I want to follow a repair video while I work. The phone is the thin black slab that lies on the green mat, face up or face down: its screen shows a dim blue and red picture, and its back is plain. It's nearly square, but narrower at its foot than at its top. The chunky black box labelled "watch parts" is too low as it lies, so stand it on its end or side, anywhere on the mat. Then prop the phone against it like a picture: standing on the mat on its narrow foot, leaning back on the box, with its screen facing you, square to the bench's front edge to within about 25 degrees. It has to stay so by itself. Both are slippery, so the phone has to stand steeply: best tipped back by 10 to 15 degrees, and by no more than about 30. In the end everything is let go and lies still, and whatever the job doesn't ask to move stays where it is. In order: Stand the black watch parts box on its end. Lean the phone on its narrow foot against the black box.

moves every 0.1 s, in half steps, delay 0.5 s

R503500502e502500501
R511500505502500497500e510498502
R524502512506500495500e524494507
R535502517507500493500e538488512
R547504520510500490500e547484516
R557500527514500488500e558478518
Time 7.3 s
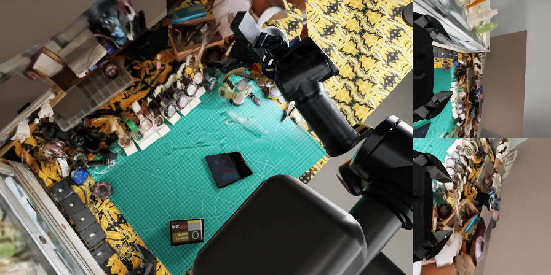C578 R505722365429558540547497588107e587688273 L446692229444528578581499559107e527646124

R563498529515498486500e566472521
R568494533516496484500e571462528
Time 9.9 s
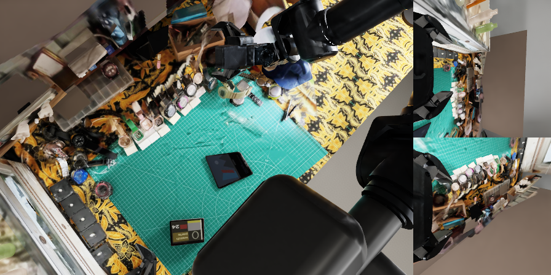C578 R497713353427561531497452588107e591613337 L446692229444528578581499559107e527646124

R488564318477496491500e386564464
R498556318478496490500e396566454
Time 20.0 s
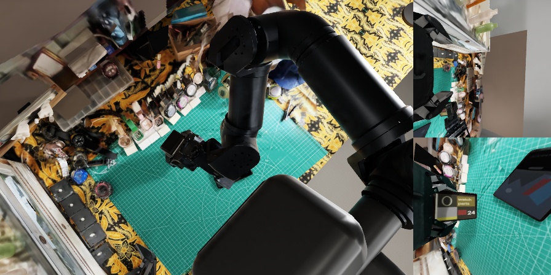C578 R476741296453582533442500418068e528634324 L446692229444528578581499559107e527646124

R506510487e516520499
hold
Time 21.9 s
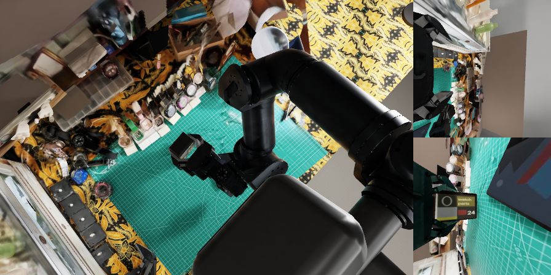C578 R479743296437559551437500422068e531654316 L446692229444528578581499559107e527646124

R503504502501500498534e514504505
R504502505500502500515
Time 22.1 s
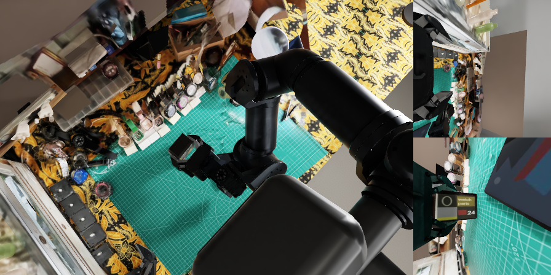C578 R478745296438559551437500423068e535656317 L446692229444528578581499559107e527646124

hold
R502502504
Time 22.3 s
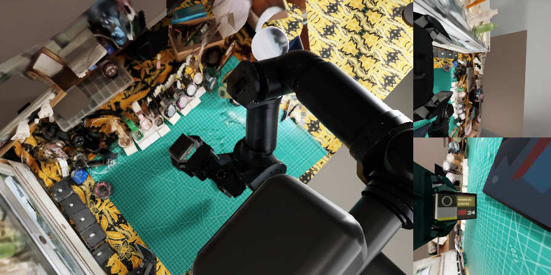C578 R478746296437559551436500423070e536657317 L446692229444528578581499559107e527646124

hold
hold
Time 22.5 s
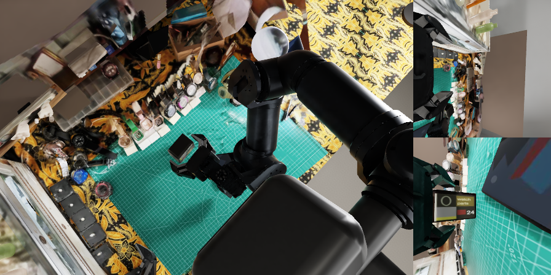C578 R478746296437559551437500423098e537657317 L446692229444528578581499559107e527646124

hold
hold
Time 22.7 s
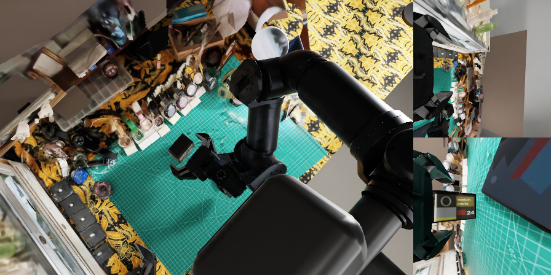C578 R479746296438559551436500423107e537658317 L446692229444528578581499559107e527646124

hold
hold
R529472476
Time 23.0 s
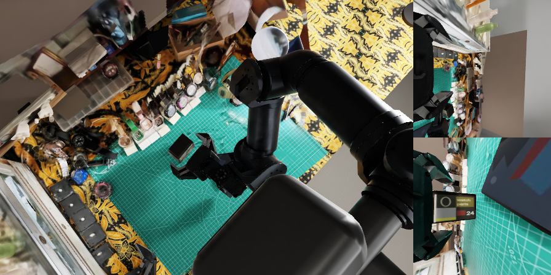C578 R479746296438559552436500423107e537658317 L446692229444528578581499559107e527646124

R559444451
R560452439499496484500
R547468443499494473500e503480517
R520476460500494483500e516490516
R511490474498496479500
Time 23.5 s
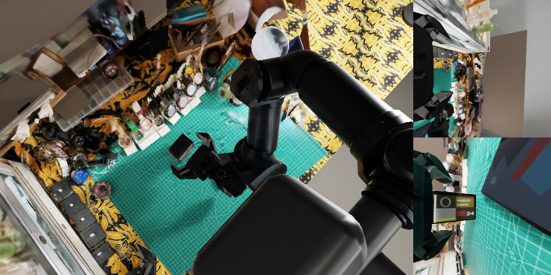C578 R480745296438558552436500423107e538658317 L446692229444528578581499559107e527646124

R513500470498496467500
R501496464500492466500
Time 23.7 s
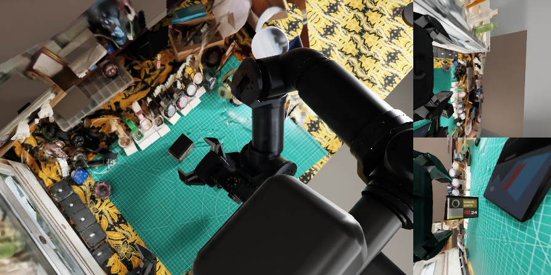C578 R486740291439560552436502424107e537656318 L446692229444528578581499559107e527646124

R495498465500492466500e478484497
R493500471500492466500e483488496
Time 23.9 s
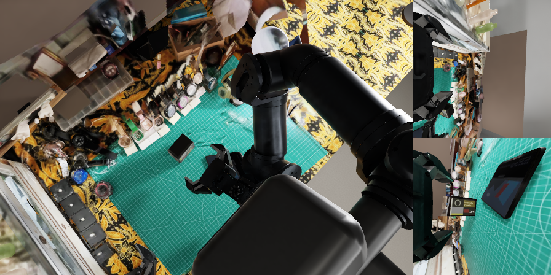C578 R490737286444565551438508422107e537654319 L446692229444528578581499559107e527646124

R495504472498494467500
R496504475498490467500
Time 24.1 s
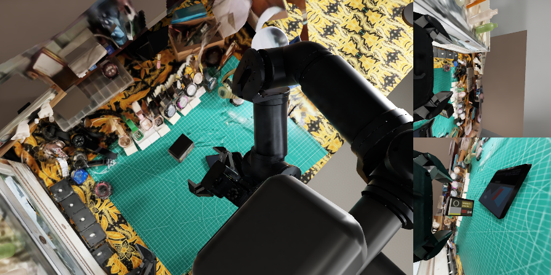C578 R493738284451571551439514422107e537653320 L446692229444528578581499559107e527646124

R495504479497488466500
R498502486496486468500
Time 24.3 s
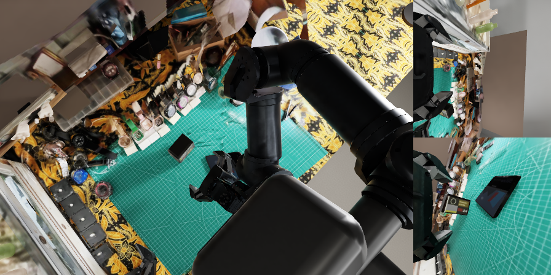C578 R494739280460577550444522420107e533651320 L446692229444528578581499559107e527646124

R500502490496484471500e486490495
R503504495495482469500e494494498
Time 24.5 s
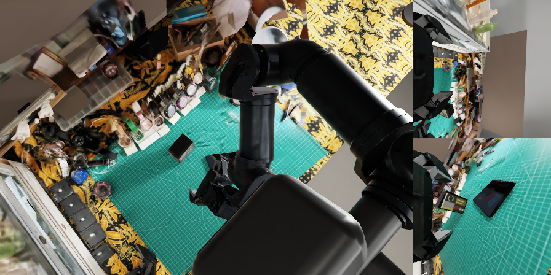C578 R495740278470582549449529419107e532650319 L446692229444528578581499559107e527646124

R509506497492484470500
R512506504491482472500
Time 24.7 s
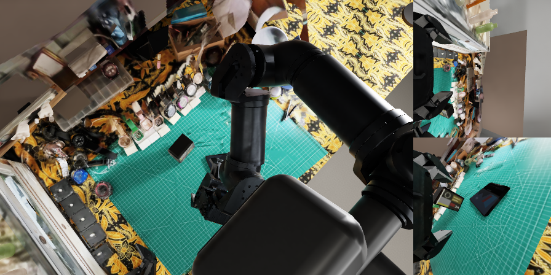C578 R496741275480586547456535417107e529648318 L446692229444528578581499559107e527646124

R510504507489480473500
R511502512489478473500e500496503
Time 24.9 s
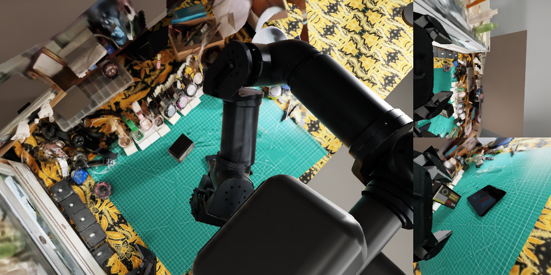C578 R496741274488589544465538414107e526646317 L446692229444528578581499559107e527646124

R514502515488476475500e507502505
R522506513484480477500
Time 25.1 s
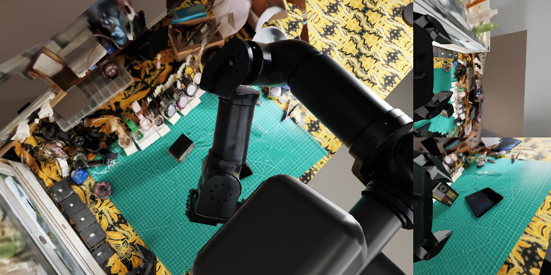C578 R498742273497591541476539411107e525645317 L446692229444528578581499559107e527646124

R524506514484478477500
R521504522484476477500
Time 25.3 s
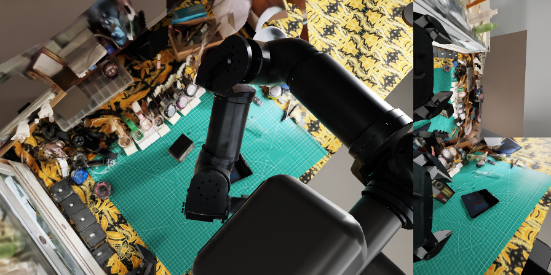C578 R500743273504593537486537408107e524644317 L446692229444528578581499559107e527646124

R520504521484476477500e500504497
R518502523488478479500e503514495
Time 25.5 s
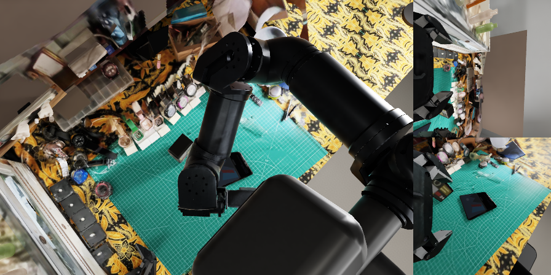C578 R501743274510593534498534406107e524643317 L446692229444528578581499559107e527646124

R518506513488484482500
R516504509490486486500
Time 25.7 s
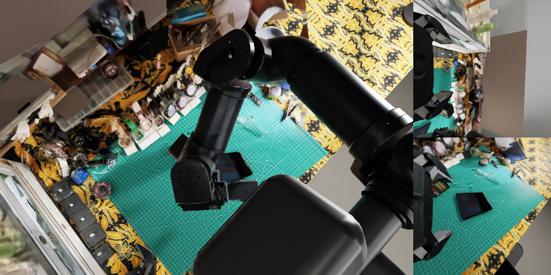C578 R505744274516594528508527404107e524642318 L446692229444528578581499559107e527646124

R507502505495490494500
R507502505495492494500e509522497
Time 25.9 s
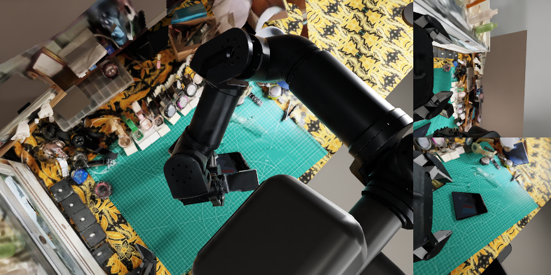C578 R507745276522594524519520404107e523641317 L446692229444528578581499559107e527646124

R510502507492490490500e511526495
R512504504492492490500
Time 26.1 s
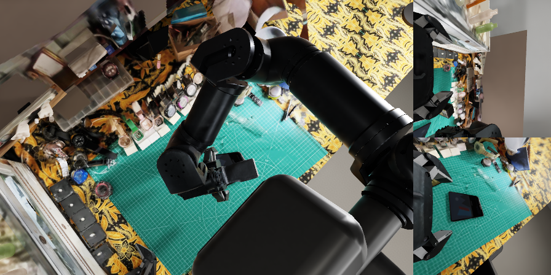C578 R509745278528594521527514405107e523642317 L446692229444528578581499559107e527646124

R512504504492490490500
R508502503494490491500
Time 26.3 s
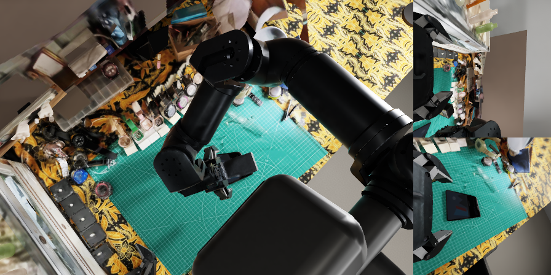C578 R511745279531593520532509406107e523643316 L446692229444528578581499559107e527646124

R502500501498496496500
Re504508498
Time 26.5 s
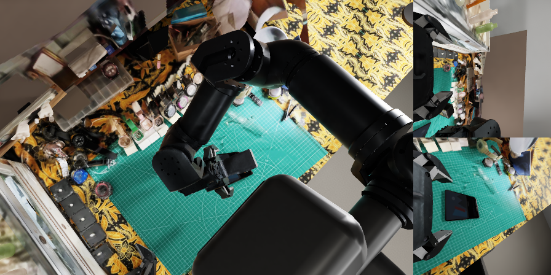C578 R512745280533593519536507407107e524644316 L446692229444528578581499559107e527646124

hold
hold
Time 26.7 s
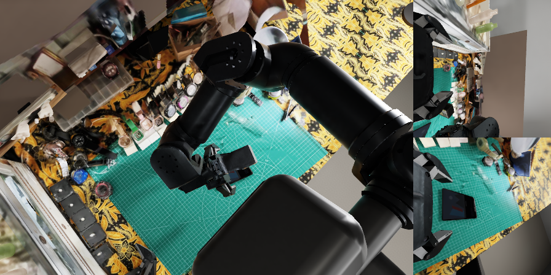C578 R513746280536592517538502408107e524646316 L446692229444528578581499559107e527646124

hold
hold
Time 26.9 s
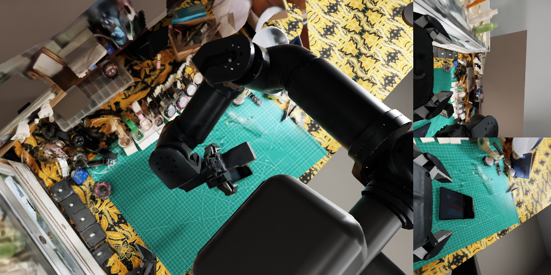C578 R514746281538591516541500409107e524646315 L446692229444528578581499559107e527646124

hold
R519522511
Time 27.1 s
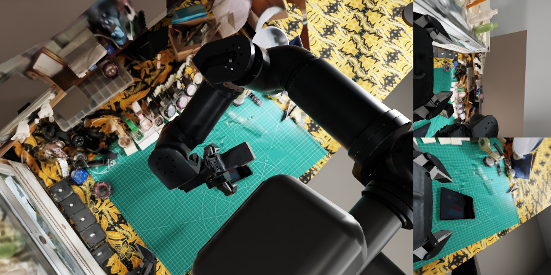C578 R514746281538591517541500409107e524647315 L446692229444528578581499559107e527646124

R535540517
R543542515
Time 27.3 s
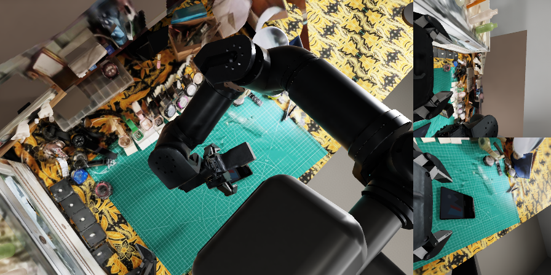C578 R514746281538591516541500409107e524647315 L446692229444528578581499559107e527646124

R531530507
R522526503
R514528500
R512526501
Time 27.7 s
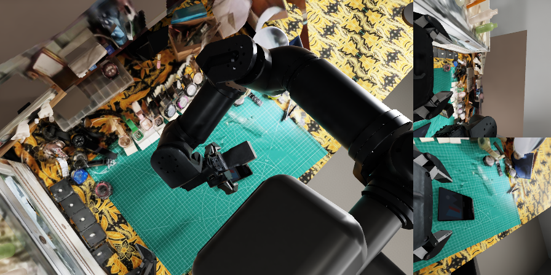C578 R515749282537591517541500409107e526648315 L446692229444528578581499559107e527646124

R510522502
R506518502
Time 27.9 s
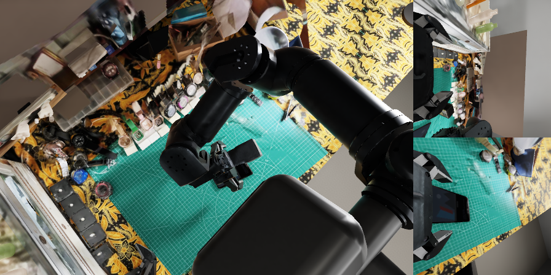C578 R519753284538591517541500409107e528651316 L446692229444528578581499559107e527646124

R504516501
R503516500
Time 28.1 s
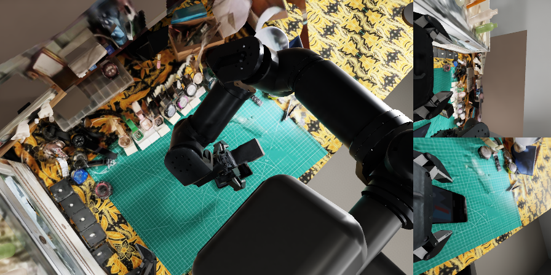C578 R521755284538591517541500409107e530652316 L446692229444528578581499559107e527646124

R501516498
R501516498
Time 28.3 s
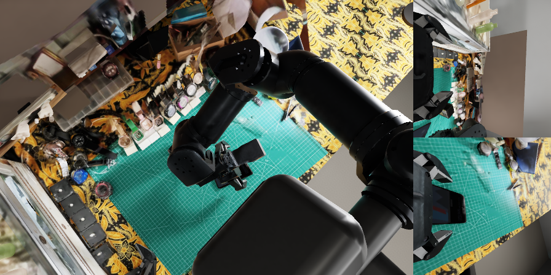C578 R522757285538591517541500409107e530654315 L446692229444528578581499559107e527646124

R501510498
R501504498500500500460
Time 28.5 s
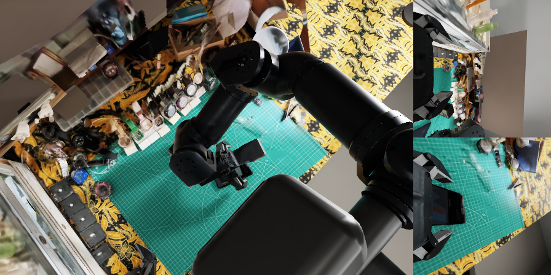C578 R522759285538591516541500409107e531655315 L446692229444528578581499559107e527646124

R498502499500500500460
R498502499500498500460
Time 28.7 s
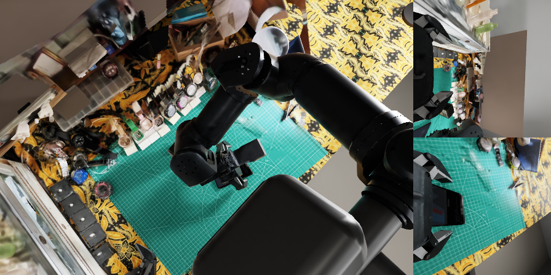C578 R523761285538591516541500409107e531655314 L446692229444528578581499559107e527646124

R501502498502498501460
R501502498502500501460
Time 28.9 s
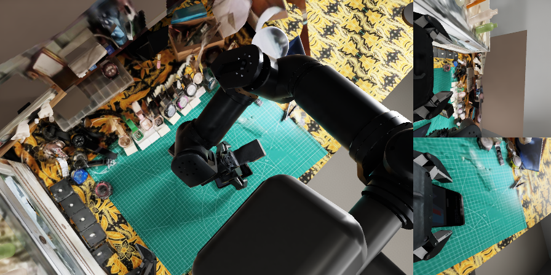C578 R523762285538591516541500409107e531656314 L446692229444528578581499559107e527646124

R501502498500500500460
hold
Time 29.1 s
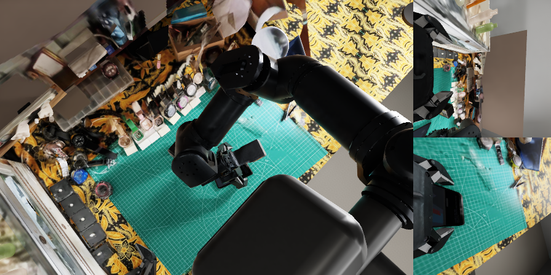C578 R523762285538591516541499409096e531656314 L446692229444528578581499559107e527646124

hold
hold
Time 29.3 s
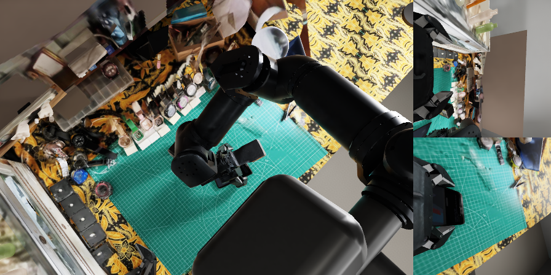C578 R523762285538591517541500409093e531656314 L446692229444528578581499559107e527646124

hold
R495468497500504507490
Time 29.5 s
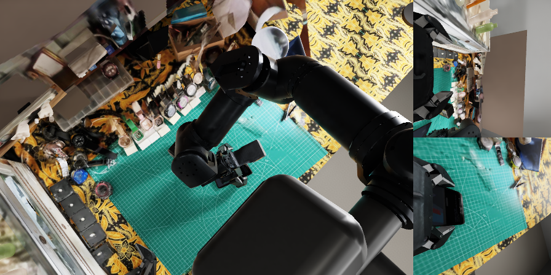C578 R523762285538591517541500409093e531656314 L446692229444528578581499559107e527646124

R489432495501508516490
R477440498502514526490
R468468500503518531490
R473482496504520532490
R476486493503520534490
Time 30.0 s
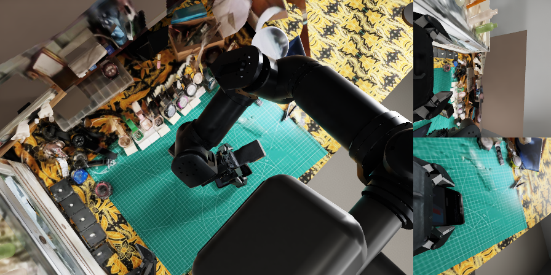C578 R523761285537591517540500408093e531655315 L446692229444528578581499559107e527646124

R481490489502520533490
R480490491502520533490
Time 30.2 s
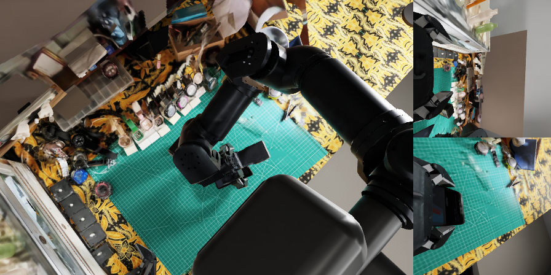C578 R521755284532593516537504407093e535653319 L446692229444528578581499559107e527646124

R478492490503520531490
R481492489503520531490
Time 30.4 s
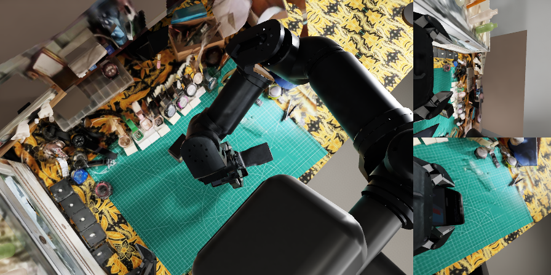C578 R518752284522596516529510405093e540651323 L446692229444528578581499559107e527646124

R481494489500520532490
R480494491500520532490
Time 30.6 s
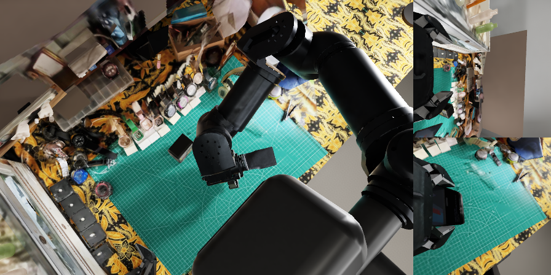C578 R515751284511598517521514403093e546651326 L446692229444528578581499559107e527646124

R479496492502520533490
R479496492502520533490
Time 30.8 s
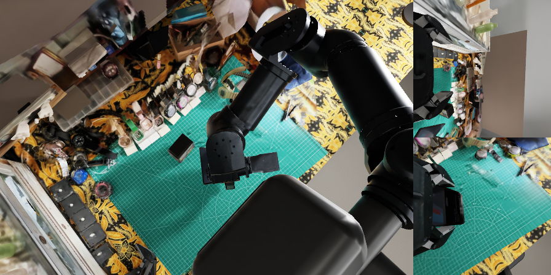C578 R512750284500598518512518402093e552652328 L446692229444528578581499559107e527646124

R482498495501520530490e532516493
R481498496499520529490e527516489
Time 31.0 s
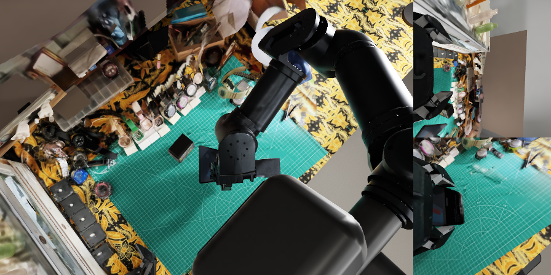C578 R509750283490597520502520402093e557653328 L446692229444528578581499559107e527646124

R480500498501520530490
R480502498500522532490
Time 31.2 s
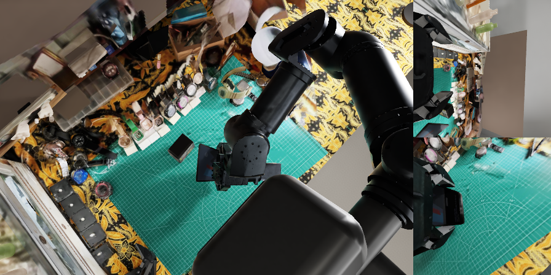C578 R506749283479595522492521402093e562655328 L446692229444528578581499559107e527646124

R480506501498522530490
R479506505499520529490
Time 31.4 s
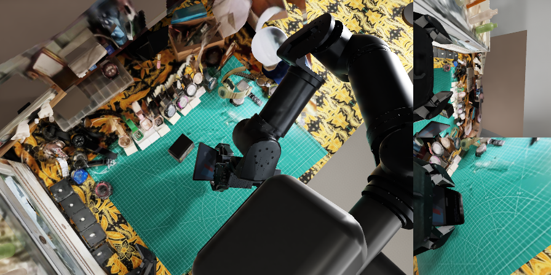C578 R503749283469592525482520404093e566656327 L446692229444528578581499559107e527646124

R477506508501520530490
R475506504500522532490
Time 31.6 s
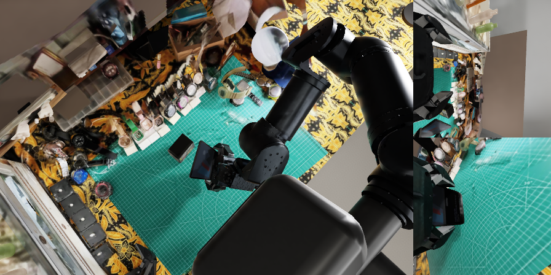C578 R500748284461588528473519405093e569658326 L446692229444528578581499559107e527646124

R476506503498520528490
R482506502498516523490
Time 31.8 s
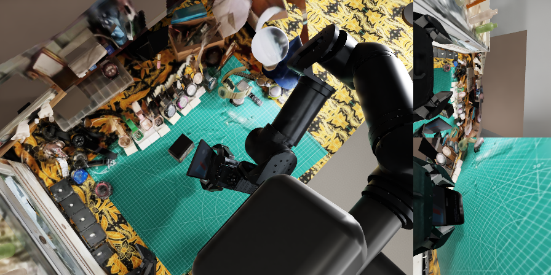C578 R498748284453582532464515408093e572661324 L446692229444528578581499559107e527646124

R482504502499512519490
R491504496499506512490
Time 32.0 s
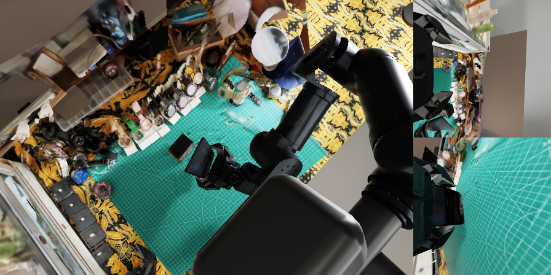C578 R495748286447576536455511411093e574664322 L446692229444528578581499559107e527646124

R490500498499506512490
R484500501500508514490
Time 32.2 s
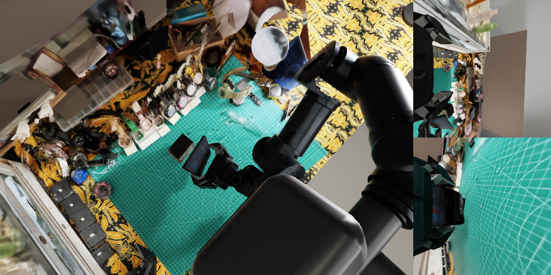C578 R492748287441570541447506415093e575667319 L446692229444528578581499559107e527646124

R483500500500508514490
R483500500500508514490
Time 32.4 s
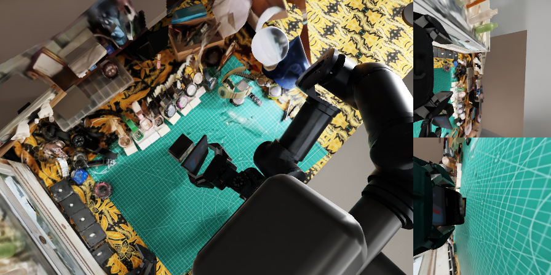C578 R490749288438565544443501418093e576670316 L446692229444528578581499559107e527646124

R486500500499508512490
R492500497498504506490
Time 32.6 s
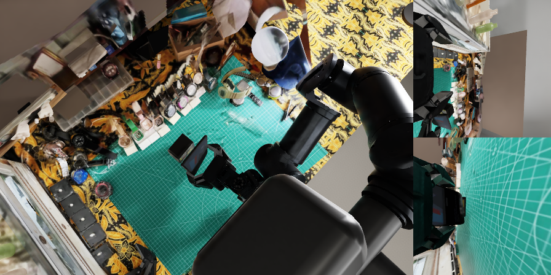C578 R490749288437563546441499420093e576671314 L446692229444528578581499559107e527646124

R496498495
R497496498
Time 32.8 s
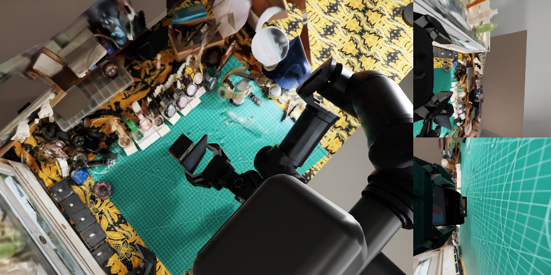C578 R488749289436559548438496422093e576673312 L446692229444528578581499559107e527646124

R497496498
R497496498
